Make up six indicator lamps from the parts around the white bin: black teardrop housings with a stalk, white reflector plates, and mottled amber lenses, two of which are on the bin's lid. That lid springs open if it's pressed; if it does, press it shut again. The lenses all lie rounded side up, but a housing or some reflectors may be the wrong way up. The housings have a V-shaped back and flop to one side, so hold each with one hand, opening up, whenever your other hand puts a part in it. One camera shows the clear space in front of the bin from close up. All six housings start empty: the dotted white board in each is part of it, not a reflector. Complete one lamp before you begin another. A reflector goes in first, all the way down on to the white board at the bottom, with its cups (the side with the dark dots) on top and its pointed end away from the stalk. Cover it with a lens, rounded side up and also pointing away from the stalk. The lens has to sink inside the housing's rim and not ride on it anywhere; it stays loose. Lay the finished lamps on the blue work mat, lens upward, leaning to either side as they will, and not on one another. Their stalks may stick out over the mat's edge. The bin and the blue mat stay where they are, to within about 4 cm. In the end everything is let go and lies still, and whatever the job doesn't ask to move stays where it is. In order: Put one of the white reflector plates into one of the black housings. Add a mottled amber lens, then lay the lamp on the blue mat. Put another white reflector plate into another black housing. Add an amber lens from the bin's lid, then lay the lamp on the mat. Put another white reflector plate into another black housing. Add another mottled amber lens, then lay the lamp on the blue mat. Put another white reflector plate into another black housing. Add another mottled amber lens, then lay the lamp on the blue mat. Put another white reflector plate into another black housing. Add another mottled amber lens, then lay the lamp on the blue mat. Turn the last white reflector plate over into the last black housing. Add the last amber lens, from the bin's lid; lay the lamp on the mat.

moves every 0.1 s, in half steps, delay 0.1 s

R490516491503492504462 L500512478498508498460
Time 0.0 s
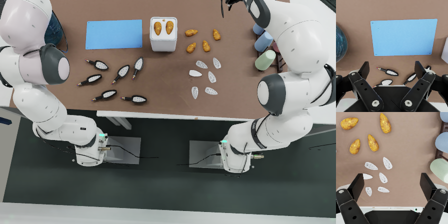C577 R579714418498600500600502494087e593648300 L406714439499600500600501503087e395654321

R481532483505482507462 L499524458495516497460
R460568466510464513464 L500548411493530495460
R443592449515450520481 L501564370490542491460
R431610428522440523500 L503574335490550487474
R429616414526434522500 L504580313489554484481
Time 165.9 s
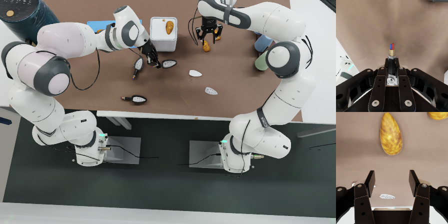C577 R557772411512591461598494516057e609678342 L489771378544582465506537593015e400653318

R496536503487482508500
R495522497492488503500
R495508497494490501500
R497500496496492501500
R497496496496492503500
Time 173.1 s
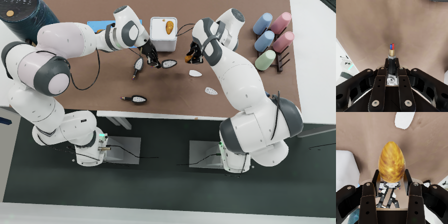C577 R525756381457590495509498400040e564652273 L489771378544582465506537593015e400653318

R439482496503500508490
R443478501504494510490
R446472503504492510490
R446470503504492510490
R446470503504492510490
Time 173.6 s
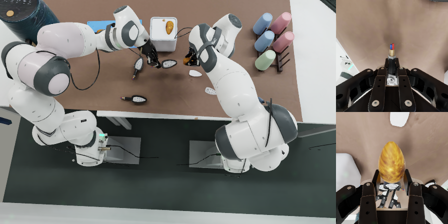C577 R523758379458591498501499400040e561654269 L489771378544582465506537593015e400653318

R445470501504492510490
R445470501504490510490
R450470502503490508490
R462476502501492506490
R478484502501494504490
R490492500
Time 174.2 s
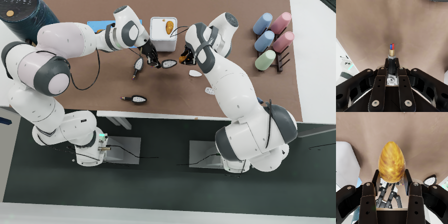C577 R518755379456590499503501400040e561654268 L489771378544582465506537593015e400653318

R497498496
hold
hold
hold
R504500499
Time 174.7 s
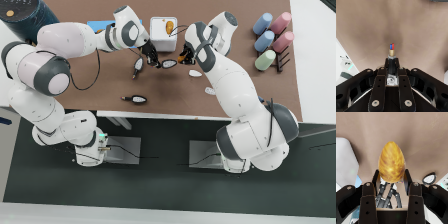C577 R516754379454589498505500400040e562653269 L489771378544582465506537593015e400653318

R504498501
R504498501
R504498501
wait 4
R489502498500500490490
R475502498501500482490
R457502497501500467490
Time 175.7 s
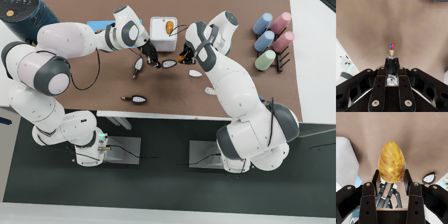C577 R516754379454589498505500400040e562653269 L489771378544582465506537593015e400653318

R445504499501502455490
R438510504504504453490
R437516508506506452490
R443532511506506465490
R447548513506508475490
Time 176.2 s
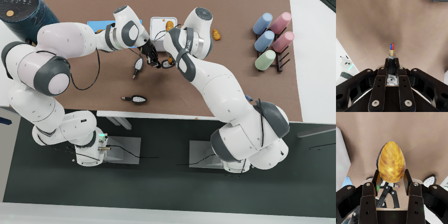C577 R502754377473596496508498400040e557656270 L489771378544582465506537593015e400653318

R468552515505508483490
R485548521506508487490
R496536523507508491490
R500528522507508493490
R499518520507508495490
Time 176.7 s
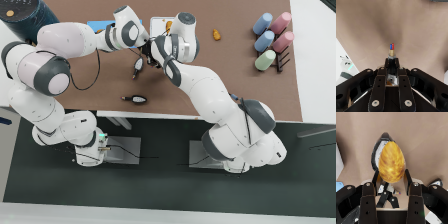C577 R496761376480598496508497400040e551659271 L489771378544582465506537593015e400653318

R497514519507506495490
R497510519507506495490
R497510519507506495490
R497510519507508495490
R499510518507508495490
R499508516505506495490
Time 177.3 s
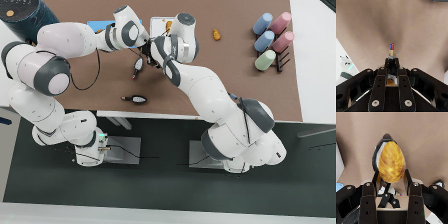C577 R496762377480598497507498400040e550660272 L489771378544582465506537593015e400653318

R498506512504504497490
R499502508
R499500504
hold
R498496498
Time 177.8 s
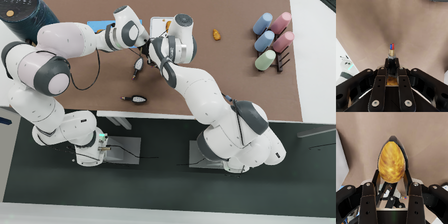C577 R496764379483598500505500400040e547662271 L489771378544582465506537593015e400653318

R498496498
R499498496
R499498496
R499498496
R499498496
R499498496
R499498496
hold
R500498498
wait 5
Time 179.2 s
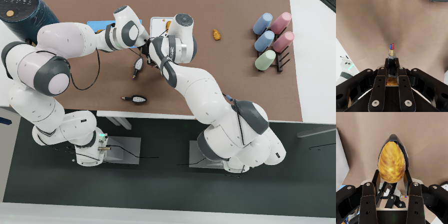C577 R496763379482598499505500400040e548661271 L489771378544582465506537593015e400653318

hold
R504502497
R504504499
R504504499
R504504499
R504504499
R502502500
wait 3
R502500500502500498515
R502500500502500498515
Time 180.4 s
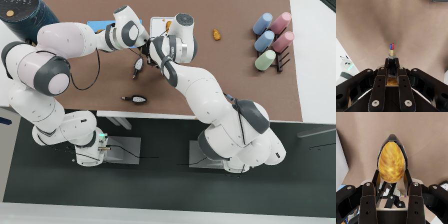C577 R496763378481598499505500400040e548661272 L489771378544582465506537593015e400653318

R502500500502500498515
R502500500502500498509
hold
hold
R500482500
R498462500
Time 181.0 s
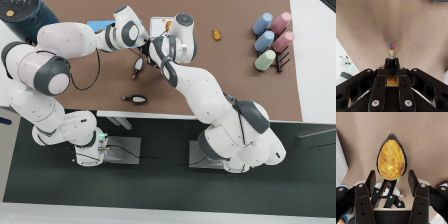C577 R496763378481598499505500400055e548661271 L489771378544582465506537593015e400653318

R533436503
R565416501
R595428501 L502500502509496492490
R613452498 L504502501516492485490
R596484492 L506504501532484472490
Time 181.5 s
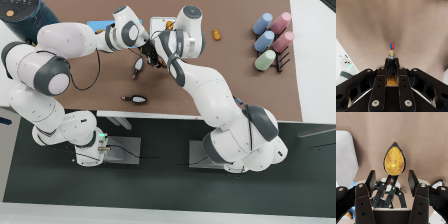C577 R505751380482598501505502400055e552659267 L490771378547582466506535593015e400653317

R575502490 L504506497545478466490
R547508488 L495508497551476467490
R531508489 L489510492552476473490
R516506489 L487506492542482483490
R511504490 L493502495531488489490
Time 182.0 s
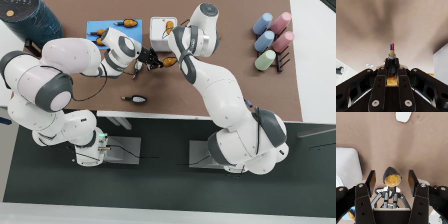C577 R517750380481598501504502400055e556657265 L492772379570572497497508600015e404650305

R509502490 L502496498517494493490
R507502491 L510494498511496494490
R507502493 L513494496503498495490
R505502495 L515494493
L517494491
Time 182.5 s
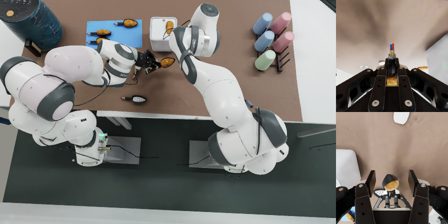C577 R517750379482598500505501400055e556657265 L490773380572569509491497600015e406649300

L517494491
L515494493
L512494496
L506494501
L505494503
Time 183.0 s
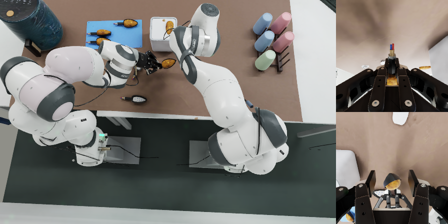C577 R518750379482598499505500400055e556657265 L492773379573568508492497600015e407649300

L503494504
L503496504
L502496502
hold
hold
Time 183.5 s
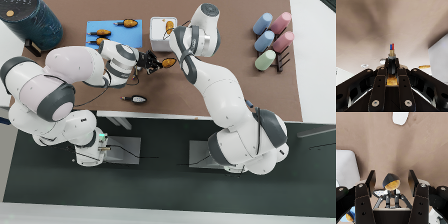C577 R518750379482598499505500400055e556657265 L492772379573568508492497600015e407649300

hold
hold
L474498504501502506490
L449496508500502510490
L395490517497502521490
L348488523497504529490
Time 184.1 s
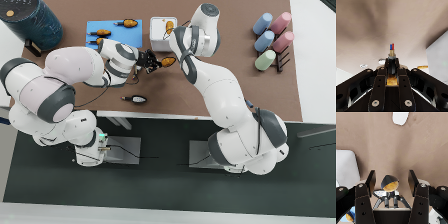C577 R518750379482598499505500400055e556657265 L490771380571570509491497600015e407649297

L314486530496502535490
L303486534494502537490
L320492552492502540490
L339498571492504540490
L371504606492504538490
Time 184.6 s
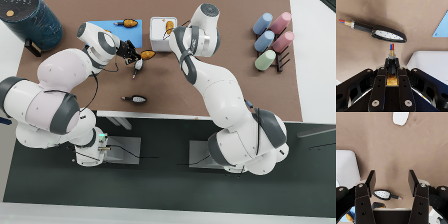C577 R518750379482598500505500400055e556657265 L462768389557582507492497600015e410648287

L397506637491504532490
L420512665488506528490
L435520687489506522490
L442530702491504518490
L445538710490504516490
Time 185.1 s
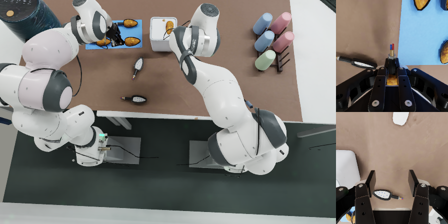C577 R518750379482598500505500400055e556657265 L437764412525597505493497600015e401650303

L456580665489504508490e399592697
L470620616488504504490e434596667
L484632563488504502490
L493622530492504501490
L495590519
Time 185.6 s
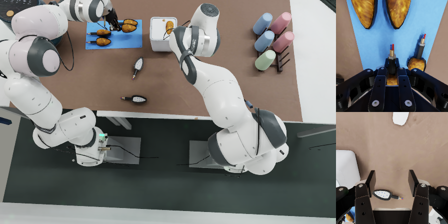C577 R518750379482598499505500400055e556657265 L431774436519598501493500600015e386660330

L490566516
L488550512
L486542512
L488542512
L487544510
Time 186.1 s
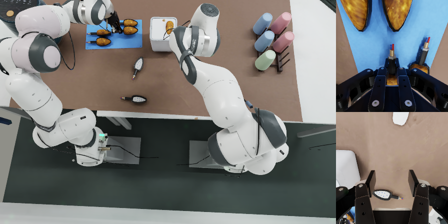C577 R518750379482598499505500400055e556657265 L432780437519598501493500600015e385663334

L487544510
L487544510
L487544510
L487544510
L493540509
L497530509
L501516508
L501502506
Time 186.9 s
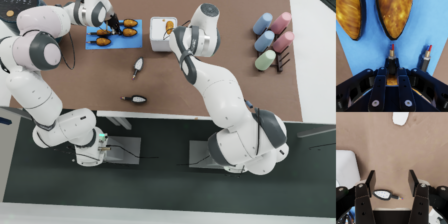C577 R518750379482598499505500400055e556657265 L430785438518598500494501600015e384665337

L502496502
L500496498
L499496496
L497496496
L497496496
L497496496
L497496496
L497496496
L497496496
L497496496498502500515
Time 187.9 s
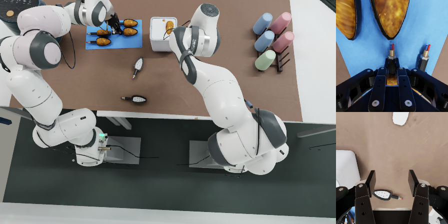C577 R518750379482598499505500400055e556657265 L430786439519598501494501600015e383666338

L497496496498502500515
L497496496498502500515
L497496496500500500508
R507504495502484500495 L497474496
R516508487506468499495 L495450495
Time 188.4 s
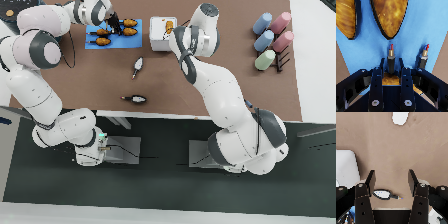C577 R518750379482598499505500400055e556657265 L430785439519598500494501600030e383666337

R534518474512434498495 L496416474498502500500
R548526462518410497500 L498392454496502499500
R557534452524390496500 L512412399489502496500
R561540450526382496500 L520442351485504494500
R562544447525376494500 L526478313481504495500
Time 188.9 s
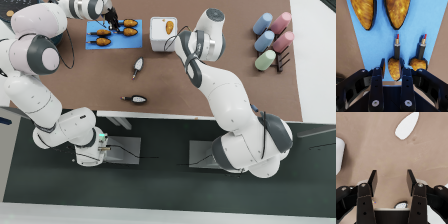C577 R524753375483599499544507411050e559656262 L430773436519598498496503600030e385661331

R562544445523374494500 L523500294481504497500
R564544447523374492500 L518506290481504497500
R564544447523374492500 L515504293482504499500
R566546447523374490500 L511502296484502501500
R566546445523372490500 L512500299486502500500
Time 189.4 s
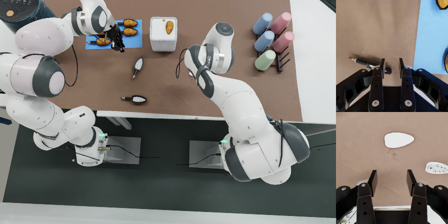C577 R537760365485599501597515480050e568654254 L439770399525595480503520598030e396650309

R568544444523372490500 L512500301486502500500
R570544442522372488500 L514500303488502500500e572502324
R570542442520372489500 L515498307488502500500e554512323
R570544442520372487500e565504453 L515498309488502498500
R562548447516386487500 L515508329491502497500
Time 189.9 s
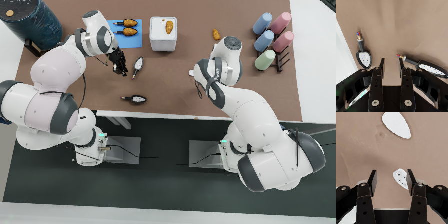C577 R550767355487599502580509560050e577653248 L445769362525590465508534594030e409648283

R555554452514400490500 L510518352493500497500
R537558466511432492500 L502534400
R525558478507458493500 L495542442
R514548486503478493500 L492540473502494498500
R505540491501488496500 L495536493504494497500
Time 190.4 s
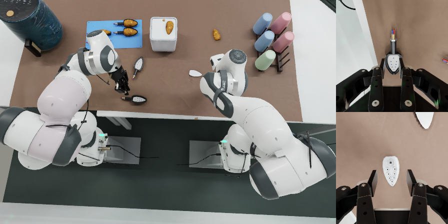C577 R558775350489599504543501590050e584653245 L448772341524588459511539591030e412651266

R499532494499492496500 L498528500504494497500
R495528495498494498500 L500524502504496497500
R495526493498494498500 L502520502504496497500
R493524493498494498500 L502520502504496497500
R493522493498494498500 L502520502504496497500
